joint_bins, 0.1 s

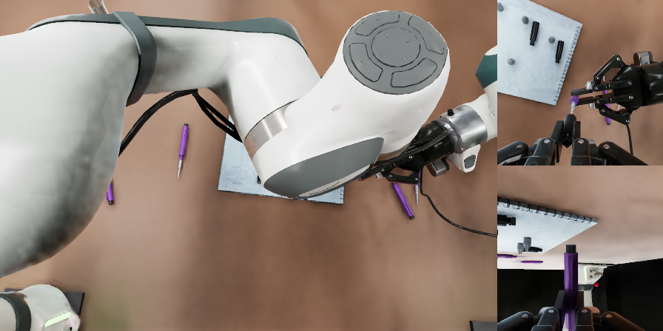R joints 1 27 19 -132 73 113 24, 338 -146 108, -41 86 -31, -90 -43 0, 14. L joints -65 18 1 -108 0 143 -79, 314 -100 235, 13 -29 -95, 25 -92 31, 13. Camera 111 90 748, 33 2 -94, 6 -100 0

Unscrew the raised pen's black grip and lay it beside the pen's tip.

127 125 127 126 126 129 125 0 127 127 129 124 134 130 125 1
